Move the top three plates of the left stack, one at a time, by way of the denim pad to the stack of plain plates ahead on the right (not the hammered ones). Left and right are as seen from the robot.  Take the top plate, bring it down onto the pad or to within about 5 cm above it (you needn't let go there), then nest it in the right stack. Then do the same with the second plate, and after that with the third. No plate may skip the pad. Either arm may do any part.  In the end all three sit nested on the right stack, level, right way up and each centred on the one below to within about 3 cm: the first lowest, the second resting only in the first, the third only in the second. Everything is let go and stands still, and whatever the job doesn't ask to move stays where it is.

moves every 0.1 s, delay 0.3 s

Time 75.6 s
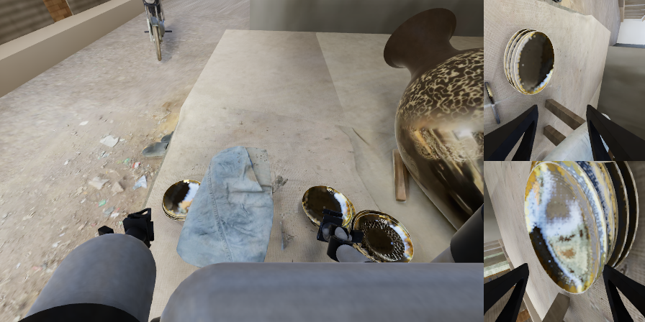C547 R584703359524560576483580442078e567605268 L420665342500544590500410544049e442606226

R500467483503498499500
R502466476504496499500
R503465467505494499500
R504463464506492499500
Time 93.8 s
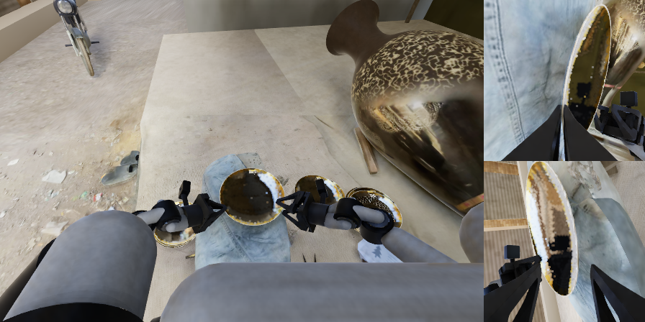C546 R528642338425546547543589484051e605590248 L488644338571549551547414518002e426591242

R504501503
R503502502
R503502502
R503502502
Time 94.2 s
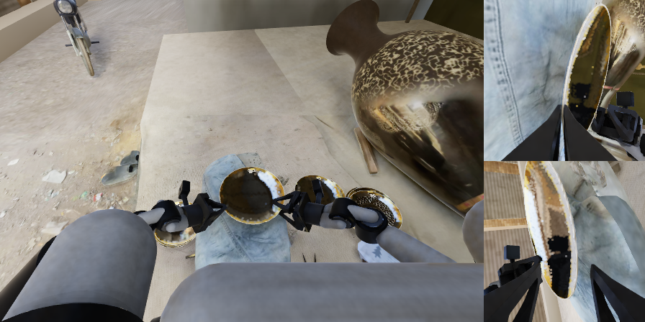C546 R526643338424545547543589484051e605589251 L488644339571548552546413518002e425590242

R502502501
R502501501
hold
hold
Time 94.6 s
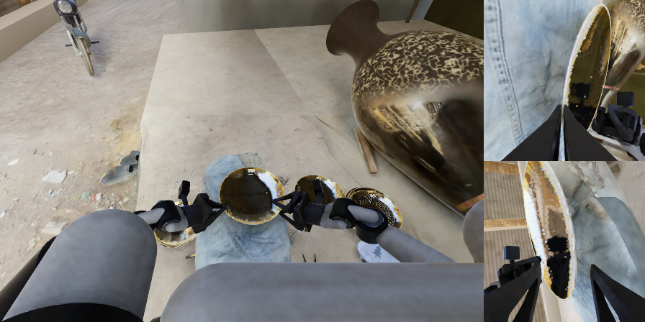C546 R527643339425545548543589483051e605589251 L488644339571548552546413518002e425589242

hold
hold
R500503500500500500460
R501504500500500500460
R500503500500500500462
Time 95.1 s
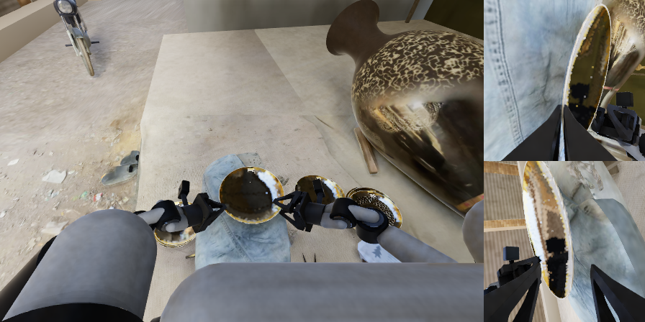C546 R527643339425545548543589483051e605589251 L488644339571548552546413518002e425589242

R499501499500500500482e502498502
R498500499e502498502
hold
hold
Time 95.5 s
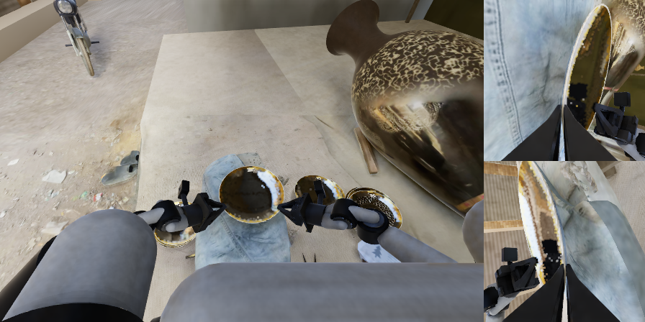C546 R528644339425546548543589483002e605589251 L488644339571547553545413518002e425589242

R498500499
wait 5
L500501500500500500540
L500501500500500500540
L494497496500500500539
Re504494505 L488493491500500500519e484482496
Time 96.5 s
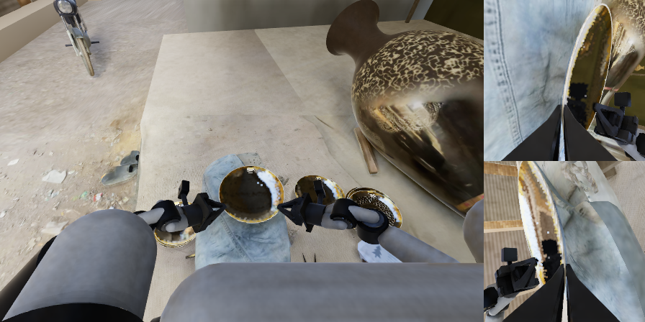C546 R528644339425546548544588483002e606588251 L488644339571547553545413518006e424589242

R514495503502499500499e513484506 L481491488500499500507e479476493
R528488506503498501499 L478492488500498500500
R540489510503501500499 L477497493499496499500
R539493508502504501499 L480503495499494497500
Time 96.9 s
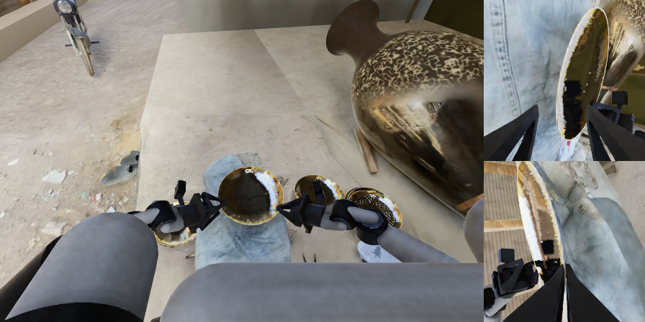C546 R527644338425546547543589483002e607587252 L485642337570547553545413518048e421586241

R534497503501506501499 L480504498499492497500
R534502502500509502499 L479505500499491497500
R534503504500512503499 L479506502499491497500
R533503505500512503499 L479506503499492497500
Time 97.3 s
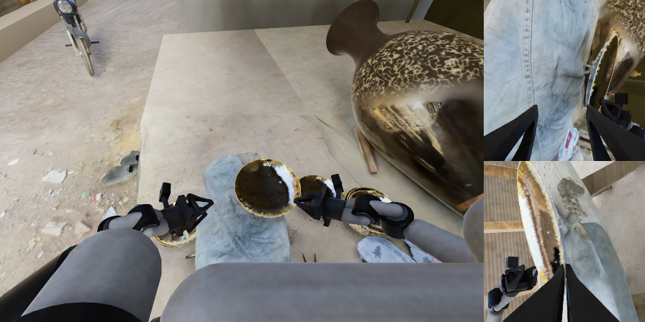C546 R542640342426543551543589486002e613578252 L476640336568547557543412521049e417580237

R533503505500512502499 L477506504500491497500
R534503506501513503499 L476505504500490497500e511514486
R533503506501512502499 L478506503500491497500e513516486
R533505505501512502499 L480508502499491497500
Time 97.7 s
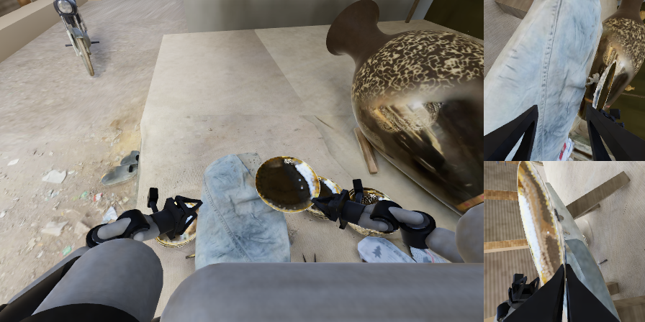C546 R557642344435541563537591479002e617573248 L467641337562545564537411526049e418581233

R537506506500514502499e501502489 L479509502499491498500
R536506506501513502499e499506488 L478506503499491498500
R535510505500514502499 L476508503499490498500e516517490
R534513504499516503499 L474510504500488498500e520520489
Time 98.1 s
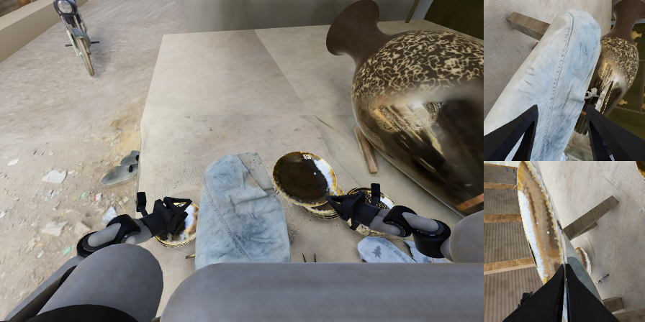C546 R568642346443538573530592476002e619571246 L459643338556543571531410529049e421585229

R528509505500513502499 L481510502500491498500
R524510507501514501499e485528483 L481509502500491499500
R524514509501517502499e477539480 L474511505500488499500
R520525507498520502499 L471514504499486499500e520518495
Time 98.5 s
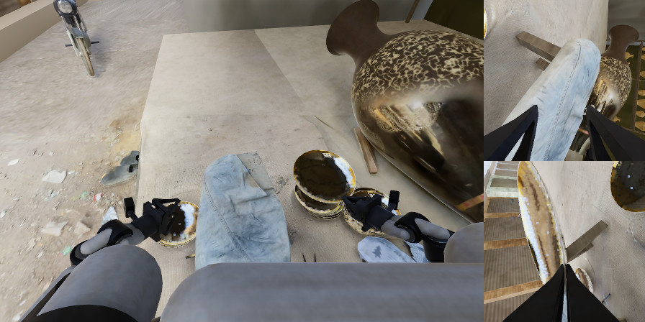C546 R582646348458537582523592470002e618574242 L451645340548541578524409534049e426590226

R513534503496520502499 L473515504499486499500e523520496
R504533505496519502499e463542494 L476515504499486499500
R501527512498519502499e457543498 L476515505499486499500
R495529512498519502499 L477516504499487500500
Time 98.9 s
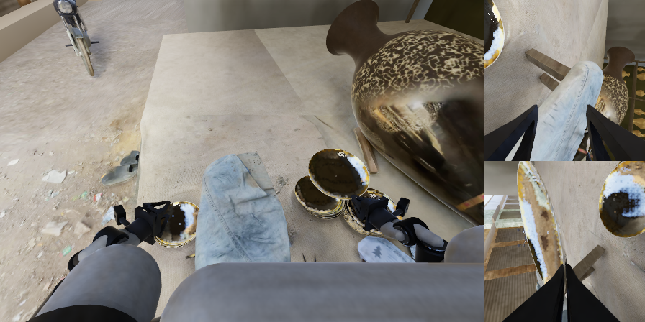C546 R591655351480539590512592463002e609587237 L441650341534541585516409538049e431594224

R487532509497517502499 L481517503499488500500
R489523506497511502499 L487513502499492500500e516512503
R490520507498510502499e470519509 L489511502499493500500e516512503
R493519508498511500499e469518511 L488511502499492500500
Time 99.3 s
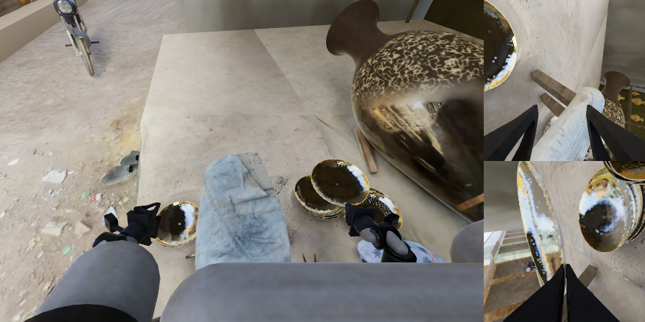C546 R591666353500542591502591458002e596598237 L433655342520542589510409541049e436598224

R489521507498511501499 L487511502499492500500
R488516504498507501499 L490509501499494500500
R493511505499506501499 L494509501499495500500
R496507507500505500499 L494508501499496501500
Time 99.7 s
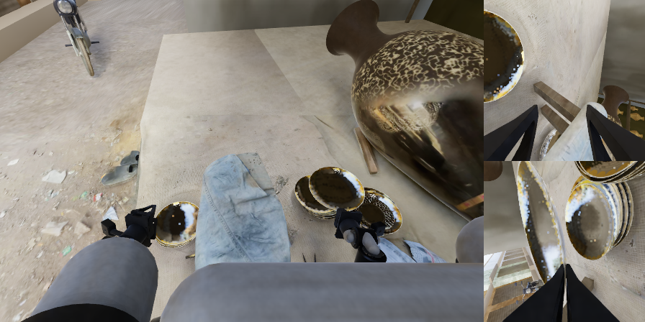C546 R587677354514547587493588454002e585605241 L427659343510542590505409542049e441601225

R495505508500504500499 L495507500499496500500
R494505506500503500499 L495506500499497500500
R495505504500503500499 L495506500499497500500
R496505503500503500499 L496507500499497500500e507505503
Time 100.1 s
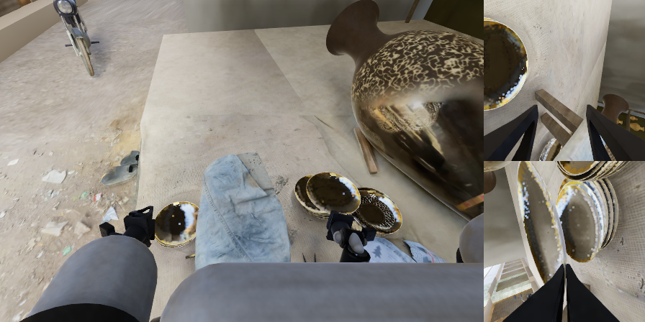C546 R586681355519549585488587452002e580608244 L426661344505543590503410543049e443602226

R495504504500503500499 L496506500e508506503
R495504505 L496506500499497500500
R496501505 L496504500
R498498505 L498502501
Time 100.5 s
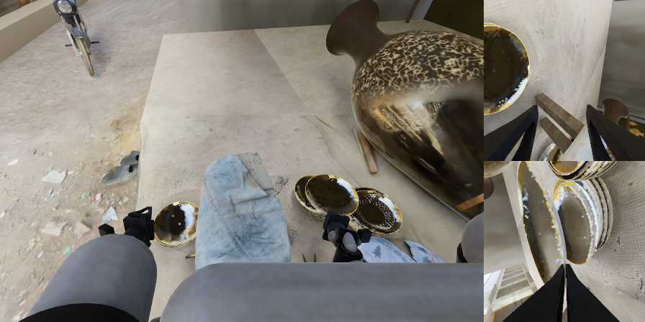C546 R585684355522551583485586451002e577608246 L424663344502543590501410543049e444603227

R499498504 L498502500
R499498504 L498502500
R499497504 L498503499
R498497504 L498503499
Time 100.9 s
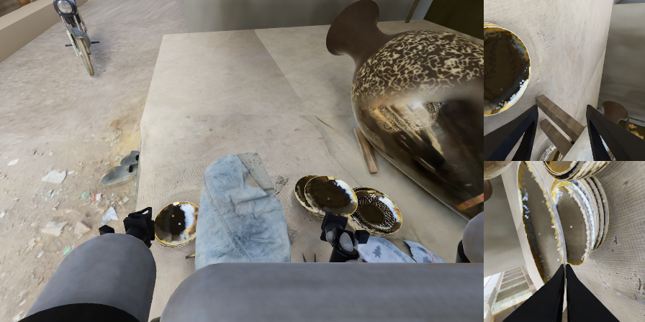C546 R584686355523552582484586451002e575609247 L424663344501543590500410543049e446604227

R498499502 L498502500
hold
hold
hold
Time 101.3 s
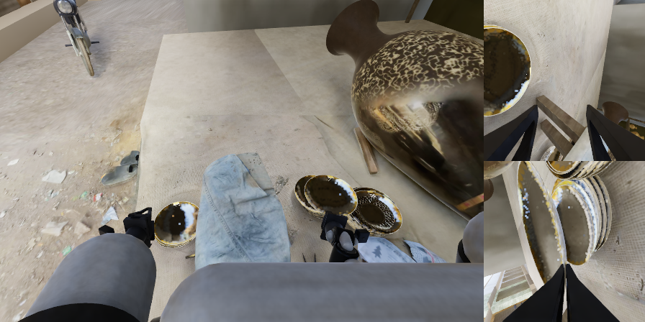C546 R584685356523551583485586452002e575609247 L424663344501544590500410544049e446604227

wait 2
B499496505
B498491510
B498486515
B498483516
B497482517
B497481517
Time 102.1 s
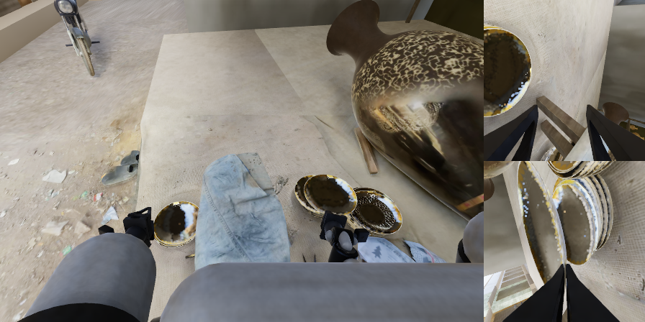C547 R582686358523551583485586452002e575610250 L422664346500544590500410544049e445605229

B497481517
B497481517
B497481517
B497481517
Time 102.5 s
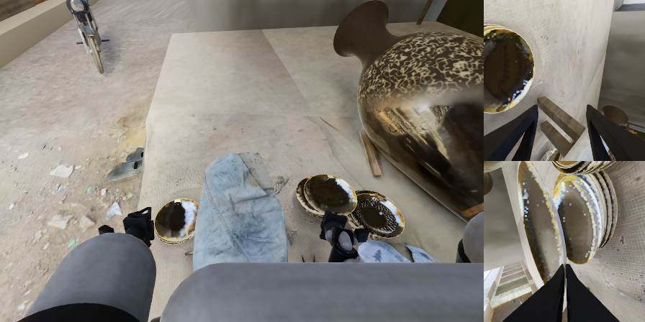C546 R581686357523551583485586452002e574610249 L421665344500544590500410544049e444606228

B497481517
B498481517
B498481517
B498481517
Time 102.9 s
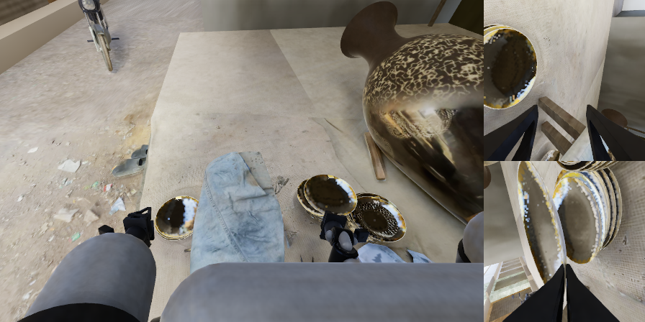C546 R587681359523551583485586452002e580605250 L427659346500544590500410544049e450600230

B498481517
B499481517
B499481517
B499481517
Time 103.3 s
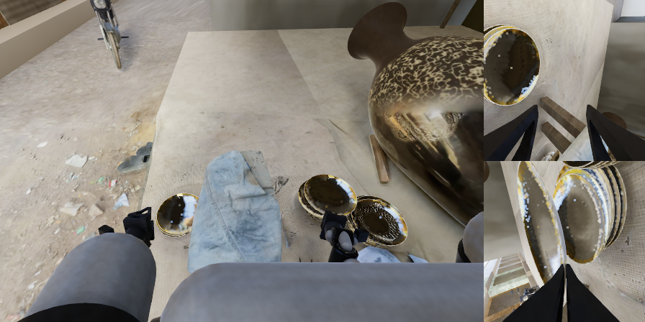C546 R585685357523551583485586452002e577609249 L425664344500544590500410544049e448605228

B499481517
B499481517
B499481517
B499481517
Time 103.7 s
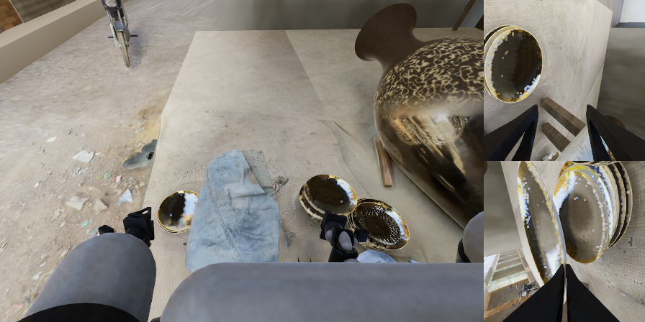C546 R586687356523551583485586452002e579611248 L426665343500544590500410544049e449606227

B499481517
B499481517
B499481517
B499481517
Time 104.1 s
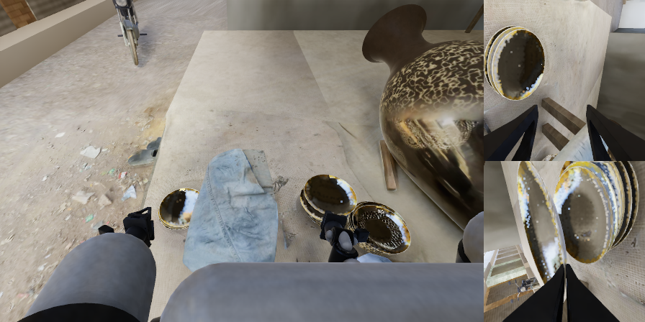C546 R584684360523551583485586452002e576607251 L424662347500544590500410544049e447603231

B499480517
B499480517
B499480517
B499481517
